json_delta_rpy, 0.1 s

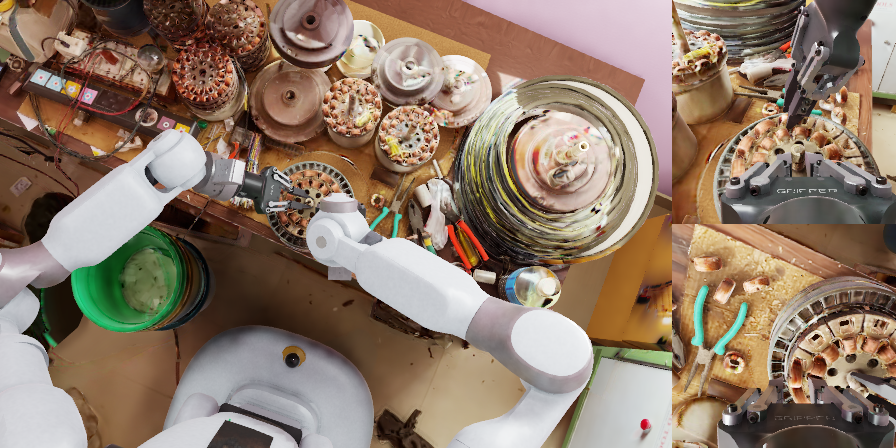R 488 -1 78, 30 9 -95, -31 95 0, 25. L 471 59 80, 14 -76 -64, -98 -17 0, 15. Camera 295 -47 1351, 12 3 -99, 33 -94 1

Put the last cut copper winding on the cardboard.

{"right": {"position": {"x": -1.2, "y": -0.4, "z": -0.8}, "rotation": {"roll": 0.0, "pitch": 0.0, "yaw": 0.3}, "grip": 0.18}, "left": {"grip": 0.00}}
